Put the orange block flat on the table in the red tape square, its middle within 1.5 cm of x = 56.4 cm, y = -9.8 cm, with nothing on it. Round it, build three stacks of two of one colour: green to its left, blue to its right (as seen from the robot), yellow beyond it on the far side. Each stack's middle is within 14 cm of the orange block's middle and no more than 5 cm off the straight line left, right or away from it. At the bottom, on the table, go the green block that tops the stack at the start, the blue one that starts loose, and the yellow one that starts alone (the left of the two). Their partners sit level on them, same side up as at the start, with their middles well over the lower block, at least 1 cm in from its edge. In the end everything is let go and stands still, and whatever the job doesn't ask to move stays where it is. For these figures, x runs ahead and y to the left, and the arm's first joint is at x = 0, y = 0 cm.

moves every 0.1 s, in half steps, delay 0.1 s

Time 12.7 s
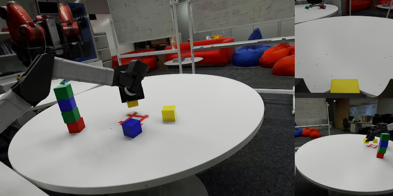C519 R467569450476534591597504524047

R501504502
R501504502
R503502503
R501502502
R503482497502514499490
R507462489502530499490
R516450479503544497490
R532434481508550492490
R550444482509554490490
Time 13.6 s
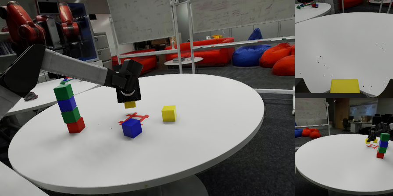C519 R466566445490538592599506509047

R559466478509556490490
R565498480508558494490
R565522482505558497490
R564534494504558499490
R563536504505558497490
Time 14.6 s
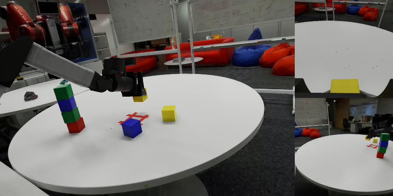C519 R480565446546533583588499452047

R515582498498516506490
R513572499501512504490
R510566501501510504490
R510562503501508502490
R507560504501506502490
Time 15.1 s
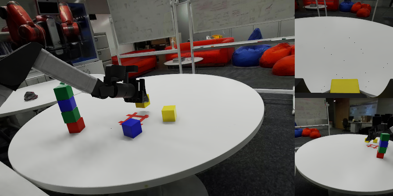C519 R482571446551535579584499446047

R504556507501506502490
R502550507
R502542507
R502536507
R504534507
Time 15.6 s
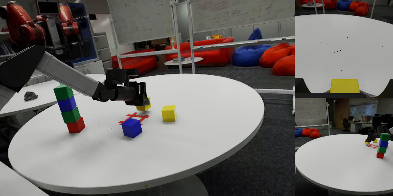C519 R482574446552536578583499445047

R503536505
R502536507
R502536507
R503536505
R502536507
R502536507
R502536507
R502536507
R502536507
R501534504
R499522502
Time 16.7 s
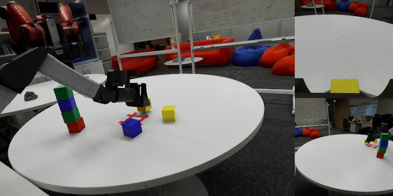C519 R483578446552536577583500444047

R501504502
hold
hold
R500502500500500500528
R500502500500500500528
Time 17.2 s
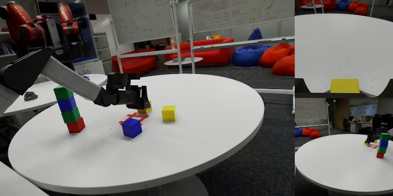C519 R483578447553535578583501444047

R500502500500500500527
R499504498498500501508
R497508497
R497508497
R497508497
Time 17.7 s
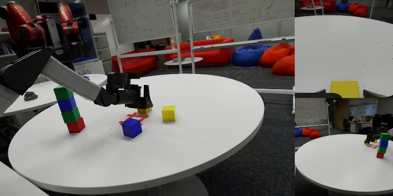C519 R483577447553533578583500444074

R497510495
R497510495
R492476492
R489442487
R486404474495496503500
R486364459495492503500
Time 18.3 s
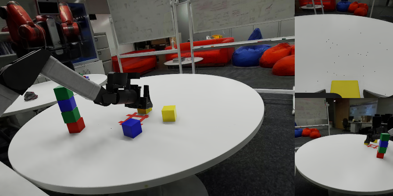C519 R482576446552536577583501444074

R497352433496486501500
R505372410493480502500
R518430391488480507500
R520484385482478512500
R511512395480476513500
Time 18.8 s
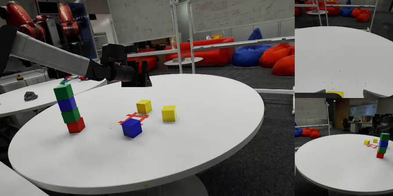C519 R487551436549532581585500448074

R505518410482472512500
R507506419485468509500
R513498425490468506500
R521514427491470504500
R522546431488472507500
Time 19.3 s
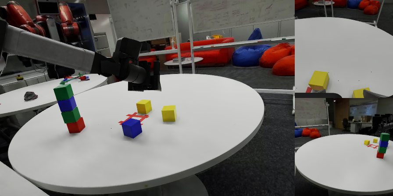C519 R496550417539538584591499459074

R514574440486474513500
R500574454488476515500
R494564469490480514500
R495548480493482511500
R499536487494486507500
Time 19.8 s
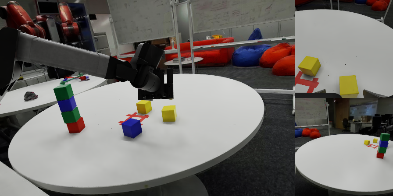C519 R502560409529544585594500467074

R500534485497488505500
R498534483496490507500
R497532481496492507500
R499530481496492507500
R496528482496494507500
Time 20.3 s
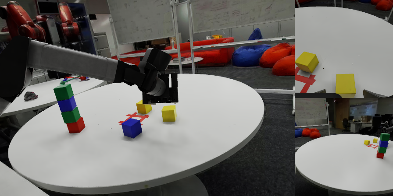C519 R505564408526545585596500471074

R498526483496494507500
R496526484496494507500
R493522486496494507500
R489518485498494508500
R488514484498496508500
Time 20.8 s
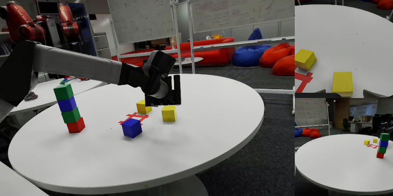C519 R506565408525546585596500472074

R489512487498496506500
R489514487498496506500
R489514487498496506500
R489514487498496506500
R489512487498496506500
R489514487498496506500
R489514487498498506500
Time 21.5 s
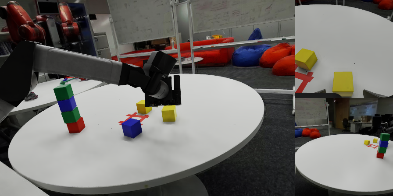C519 R506565407524545586596500473074

R488514489498498506500
R488514491498498506500
R488514491498498508500
R488514491498498508500
R488514491498498506500
R490514491498498506500
R490512491498498506500
R490512491498498506500
R490512491498498506500
R490514491498498506500
R490512491498498506500
R490512491498498506500
R490512491497498505500
R490512491497498505500
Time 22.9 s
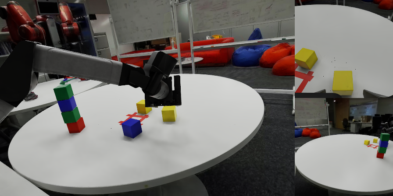C519 R506566407524545586596500473074

R492512492
R493510494
R493508494
R495508495
R497522510
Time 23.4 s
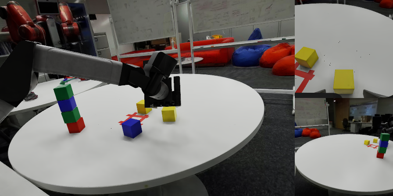C519 R505566407523546586596501473074

R500534525
R503546536
R506546539
R506536541
R509522536
R513510528
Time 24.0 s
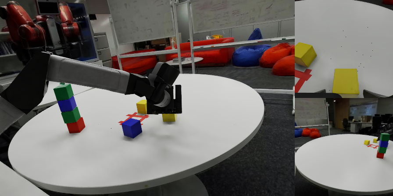C519 R505576412520548586597503475074

R515506521501504496500
R512506516
R511512515
R508514517
R508514519
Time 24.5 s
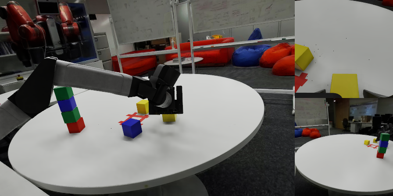C519 R507577415521547586597502475074

R504510516
R503504511
R502500507
R505500505
R505500505
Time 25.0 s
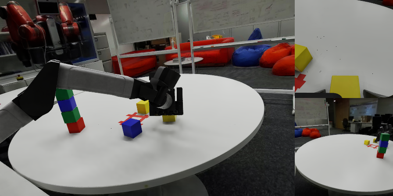C519 R507579416521547586597502475074

R505500505
R505500505
R505498505
R503500505
R503502505
R503502505
R503502505
R503502505
R503502505
R503502505
R501500504
hold
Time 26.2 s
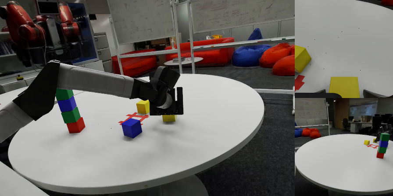C519 R508579417522547585597502474074

hold
hold
hold
R500498500500502500460
R500498500500500500460
R500500500500500500460
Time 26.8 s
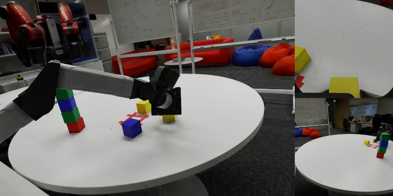C519 R508579417523547585596502473054

R498500499500500500460
R498500499500500500460
R498500499500500500460
R498468499500502500490
R498436499500506500490
R480406497500512500490
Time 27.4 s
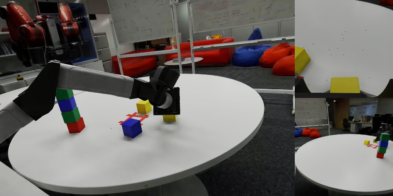C519 R508579417523547585596502473047

R462374494500518500490
R433354497503524497490
R455364505507518489490
R449366512508520486490
R453394521508522486490
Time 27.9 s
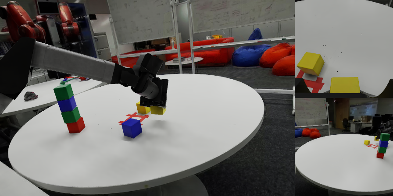C519 R497564417530550581593504463047

R433424518504526493490
R438434523504524493490
R448440540506522491490
R464442544507522489490
R478446536507522487490
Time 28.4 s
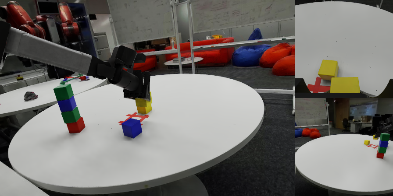C519 R483561424539552576588503452047

R490454530507518489490
R499458527507514489490
R506458524508510492490
R508462523508508492490
R511466520508506492490
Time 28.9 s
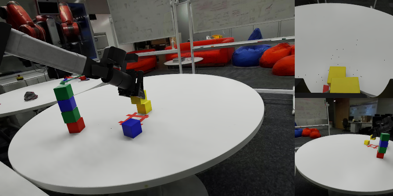C519 R479560430545551573584502446047

R509472521506506493490
R504480524505504495490
R504486524503502495490
R503490521
R504490516
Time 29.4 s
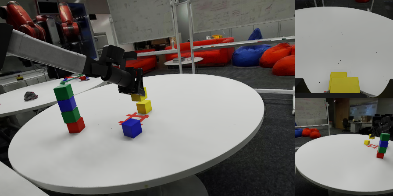C519 R479559434547550573583501445047

R506486510
R508482508505502497490
R509478506505502495490
R509478506505500495490
R505480505505500495490
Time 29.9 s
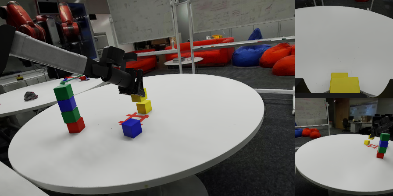C519 R479560435548550572583501444047

R505482505
R505482505
R503482505
R503484505
R503484505
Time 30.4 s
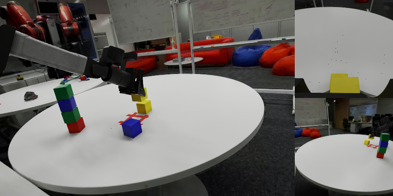C519 R480560435549549572583501444047

R503484505
R503484505
R503484505
R503484505
R503484505
R503486503
R501488502
R501488502
R502490501
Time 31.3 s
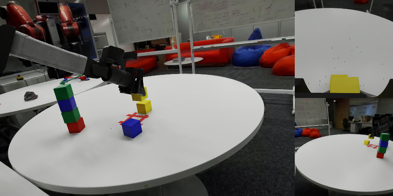C519 R480559435549548573583501444047

R502490501
R501490502
R502490501
R502490501
R502490501
R502490501
R506496524
R510502542
R509508552
R500522539
R495540519494500507490
R497548505492502508490
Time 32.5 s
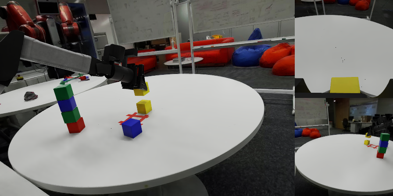C519 R482557445549543575584500445047

R501548498492502508490
R501544498492502506490
R501538498495502505490
R500532500495502505490
R499530502
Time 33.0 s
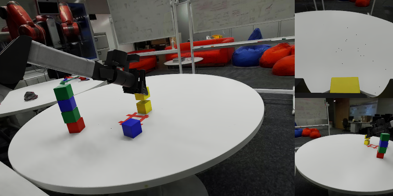C519 R482563445549546574583500444047

R499528504
R497522503
R498516501
R499510502
R500508500
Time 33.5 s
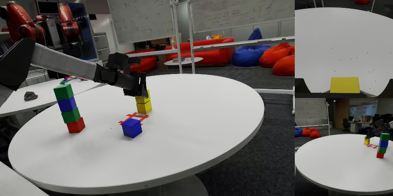C519 R482566446549548573583500444047

R500508500
R500510500
R500510500
R500510500
R500510500
R500510500
R500510500
R498506499
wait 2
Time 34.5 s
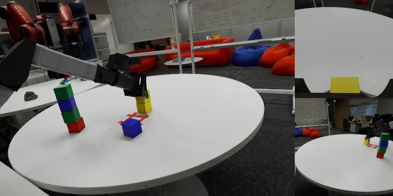C519 R482566446549548573583500444047

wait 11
R499504498500500500528
R501502498500500500528
R498502499500500500528
R499502498500500500509
R501502498
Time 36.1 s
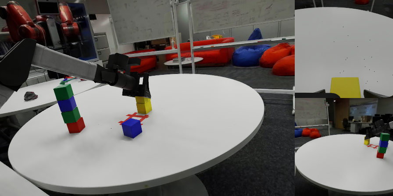C519 R482566446549548573583500444076

hold
R501504496
R496466491
R492430483
R479394463498500501500
R469352446498502501500
R477358455
R473384443501504498500
